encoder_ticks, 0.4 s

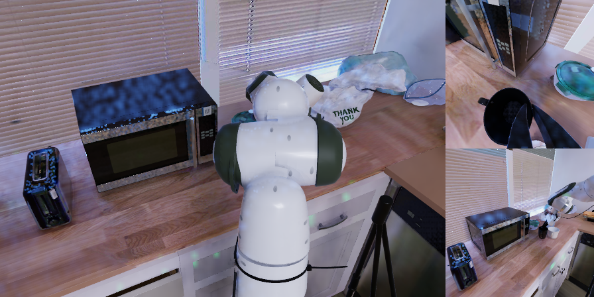R joints -19 22 -18 -101 45 125 -51, 621 -324 103, 42 29 -86, 57 -82 0, 8. Camera -191 181 848, 71 -34 -62, -43 -90 0
1832,2293,1842,897,2555,3474,1467,8

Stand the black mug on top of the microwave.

1835,2271,1838,887,2526,3468,1492,1
